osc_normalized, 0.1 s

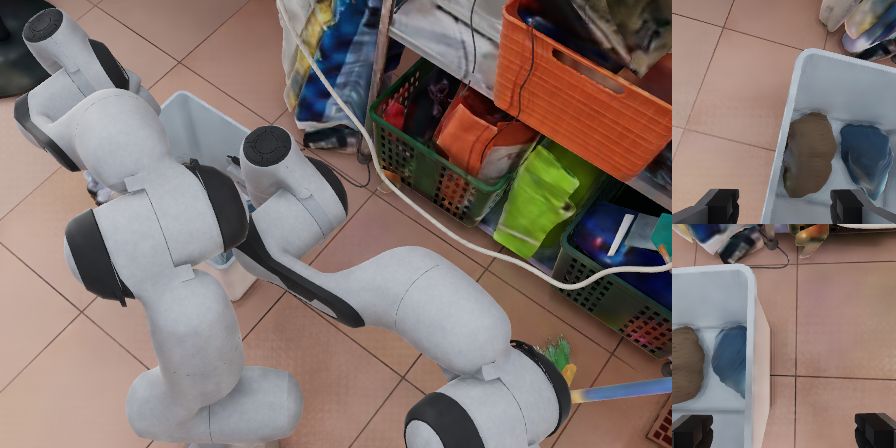R 320 401 303, 12 9 -99, 4 -100 -9, 78. L 296 772 308, 20 -5 -98, 24 -97 10, 50. Camera -110 -65 1457, 36 29 -88, 62 -78 0

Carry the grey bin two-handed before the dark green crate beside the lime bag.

[-0.004, 0.031, -0.011, 0.000, 0.000, 0.000, -1.00, 0.003, 0.011, -0.013, -0.002, -0.002, -0.042, -0.29]
